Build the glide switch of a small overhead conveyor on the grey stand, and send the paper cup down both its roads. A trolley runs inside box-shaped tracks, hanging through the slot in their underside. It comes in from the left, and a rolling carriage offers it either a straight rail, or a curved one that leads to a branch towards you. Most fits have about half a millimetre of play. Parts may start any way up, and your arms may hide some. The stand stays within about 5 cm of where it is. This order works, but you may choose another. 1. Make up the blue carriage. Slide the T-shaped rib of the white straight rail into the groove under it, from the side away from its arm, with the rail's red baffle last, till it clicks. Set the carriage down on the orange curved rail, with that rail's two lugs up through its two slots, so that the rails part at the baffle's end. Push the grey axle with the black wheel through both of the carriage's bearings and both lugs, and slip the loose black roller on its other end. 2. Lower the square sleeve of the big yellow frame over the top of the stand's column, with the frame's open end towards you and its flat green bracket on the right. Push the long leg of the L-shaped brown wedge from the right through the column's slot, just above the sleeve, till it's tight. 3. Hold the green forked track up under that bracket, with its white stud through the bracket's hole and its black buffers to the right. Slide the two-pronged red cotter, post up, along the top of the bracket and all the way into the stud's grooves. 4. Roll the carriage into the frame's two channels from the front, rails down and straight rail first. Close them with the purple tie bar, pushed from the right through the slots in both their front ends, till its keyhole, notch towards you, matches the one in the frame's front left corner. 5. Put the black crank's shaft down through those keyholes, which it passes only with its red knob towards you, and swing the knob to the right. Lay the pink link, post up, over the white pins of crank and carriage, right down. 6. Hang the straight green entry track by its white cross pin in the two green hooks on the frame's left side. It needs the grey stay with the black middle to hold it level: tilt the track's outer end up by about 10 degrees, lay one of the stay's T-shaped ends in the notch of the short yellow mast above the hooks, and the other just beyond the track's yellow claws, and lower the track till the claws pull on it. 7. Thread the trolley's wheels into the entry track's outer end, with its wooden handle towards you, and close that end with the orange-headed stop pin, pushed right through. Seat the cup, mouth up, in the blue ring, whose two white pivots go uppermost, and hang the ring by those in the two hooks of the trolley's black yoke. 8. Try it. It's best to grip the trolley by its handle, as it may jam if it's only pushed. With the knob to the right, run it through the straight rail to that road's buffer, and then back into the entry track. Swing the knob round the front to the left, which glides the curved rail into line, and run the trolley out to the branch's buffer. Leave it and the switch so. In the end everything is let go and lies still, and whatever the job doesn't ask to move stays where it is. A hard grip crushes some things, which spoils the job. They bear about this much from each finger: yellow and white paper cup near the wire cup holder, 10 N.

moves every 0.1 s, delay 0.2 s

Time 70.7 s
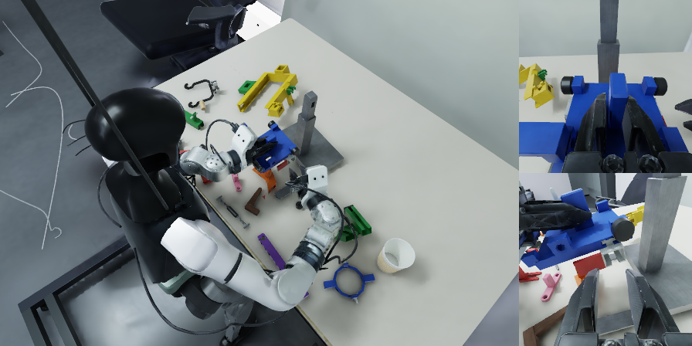C559 R524677361466518592594507533025e513661282 L513669377582511556556501417012e439686366

R502498498502502491500
R502498499503501491500
R502498498503501491500
R503499498503502491500
R502499498503502490500
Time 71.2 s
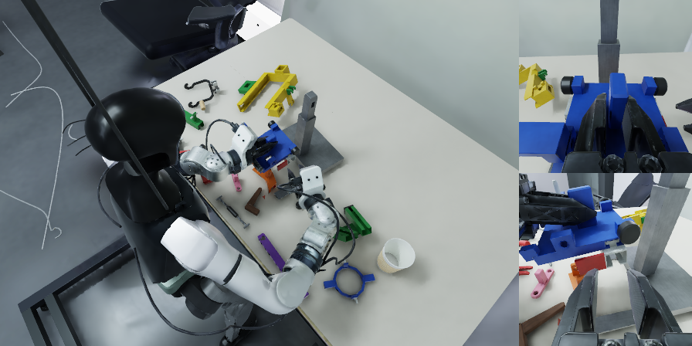C559 R524677361469518593594495533025e512661281 L513669377582511556556501417012e439686366

R502498499504502488500
R502498499504502487500
R501498499505502484500
R500498498506502482500
R500497498507502479500
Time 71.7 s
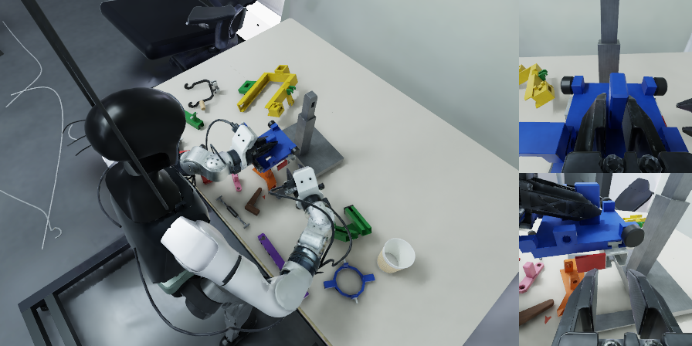C559 R523677361473517595593478530025e511662280 L513669377582511556557501418012e439686366

R500497498508502477500
R499497499508502476500
R499497499507502477500
R498497499507501479500
R498498499507501480500
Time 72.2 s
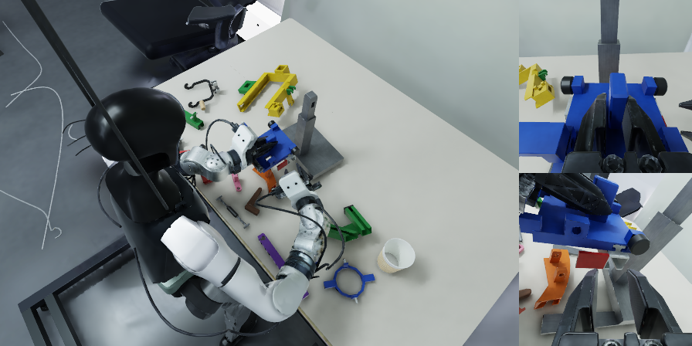C559 R522676361480515597581447524025e510663278 L513669377582511556557501418012e439686366

R498498498507501481500
R499499498506502482500
R498498499505502483500
R498498499505502484500
R498499499505501484500e494507498
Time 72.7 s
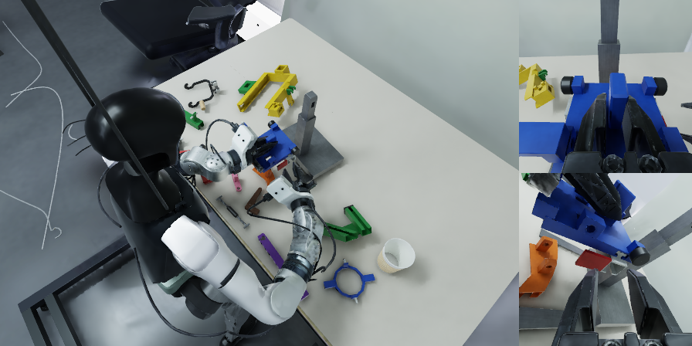C559 R521676361485510598564425517025e509664277 L513669377582511556557501418012e439686366

R499499498505501484500e494508498
R499499499505501485500
R500498498505501484500
R498498498505501485500
R498499498505501485500
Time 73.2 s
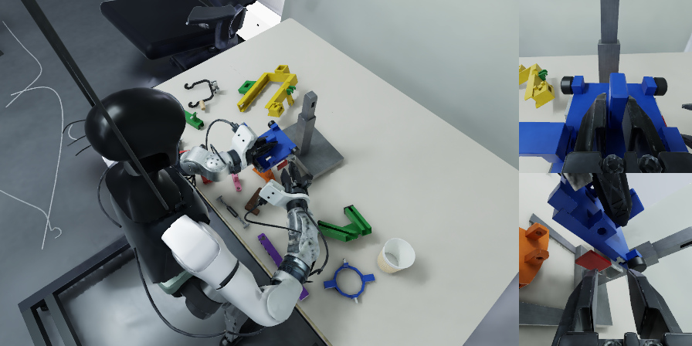C559 R520675362488506599545411511025e507666277 L513669377582511556557501418012e439686366

R498499499505501485500
R498500499505501485500
R498500498505501485500
R498500498505501485500
R498499498505501485500
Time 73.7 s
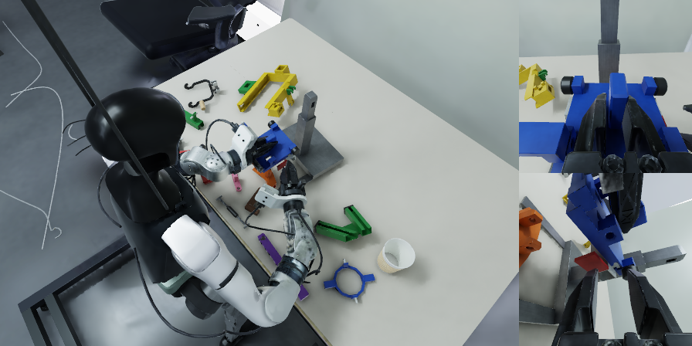C559 R519674362490500599524403503025e506668276 L513669377582511556557501418012e439686366

R497500498505501485500
R498500498505502486500
R499500499504502486500
R498500499504502485500
R498500498505501485500
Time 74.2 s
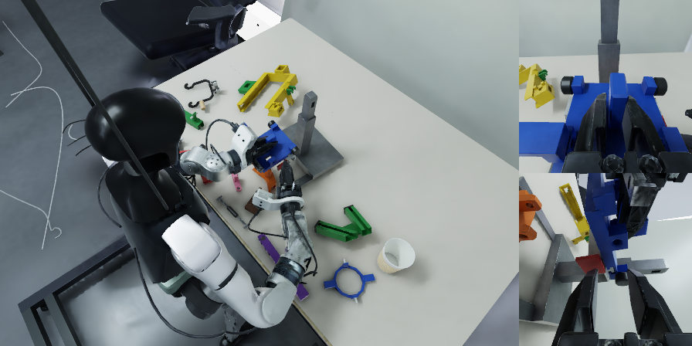C559 R517674362490495599502400495025e504669276 L513669377582511556557501418012e439686366

R499500498504501488500
R499500498503501491500
R500501498501501495500 L500499498499501499490
R500501498 L501498497499502498490
L501498497
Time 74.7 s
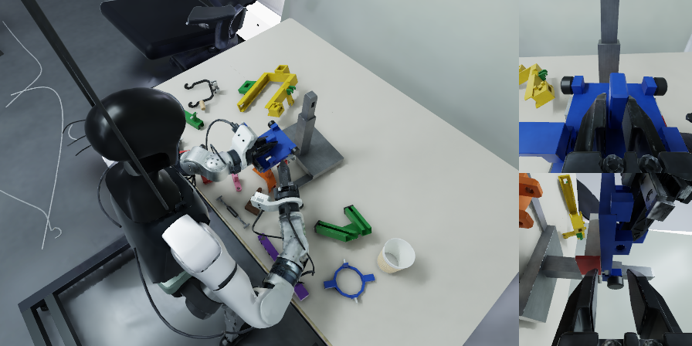C559 R516673362490491599486402490025e503670276 L513669377582511556557501418012e439686366

L501498498
R500501498
hold
hold
hold
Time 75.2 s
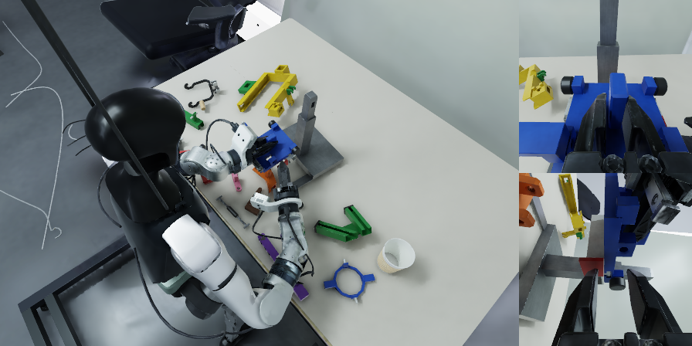C559 R516674362490491599485402490025e503670276 L513668377582510556556500417012e439686366

hold
R501501506
R502501511
R502502510499501501500
R500505509
R498503509 L500500498
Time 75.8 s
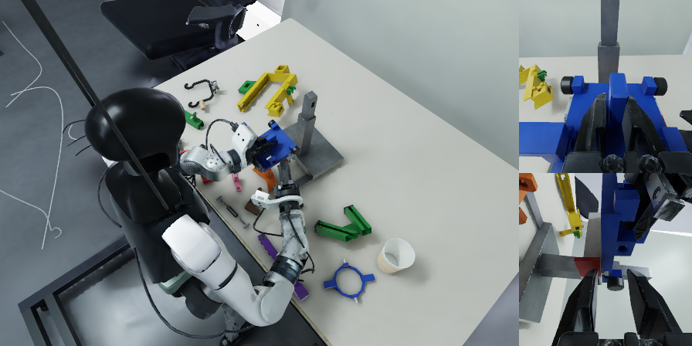C559 R518673364491491599485402489025e504671278 L513668377582510556557500418012e439686366

R496501511 L500500498
R496501511 L501500496
R495500510 L501500496
R494501509 L502500495
R494501509 L502500494499503500490
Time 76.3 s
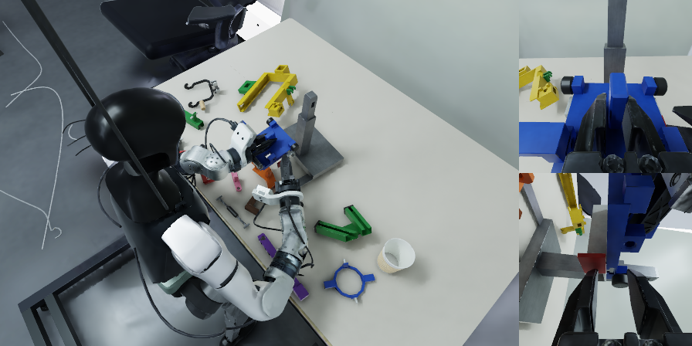C559 R519673367493492599485402491025e504672280 L512668379580509559559500419012e438686366

R493500508 L502500493499503500490
R493500506 L503501492499504500490
R492500504501497501476 L503500492499504499490
R492499504501497500476 L503500492498504499490
R491497504502496501488 L503501492499504500490
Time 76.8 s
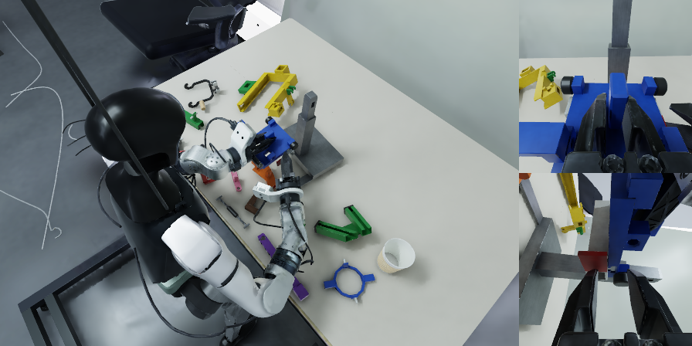C559 R519674368495493600485401493013e505672281 L512667380580509560560500420012e438686367

R491498504501496500500 L503502491499504500490
R491498503501496500500 L503501492499504500490
R491498503501496500500 L503501492499504500490
R492498503501497501500 L504501492499504500490
R492498503501497501500 L504501492499504500490
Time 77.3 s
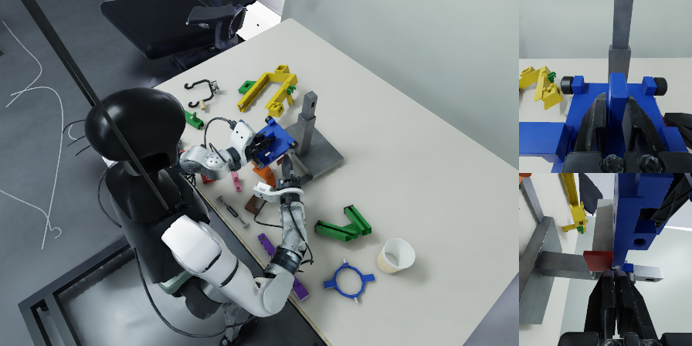C559 R519674369495492600485402492000e505672282 L512667380579509560561500420012e438686366

R492498503501497501500 L503502492499504500490
R492498503501496501500 L503501492499504500490
R492498503501496501500 L504501492499504500490
R492498502501496501500 L504501491499504501490
R492498502501497501500 L504501491499505501490
R492498502501497501500 L504501491499505500490
R492497503501497501500 L504501492498505500490
R496498501501499500525 L504501492498504500490
R501500500500500500525 L503501492498504500490
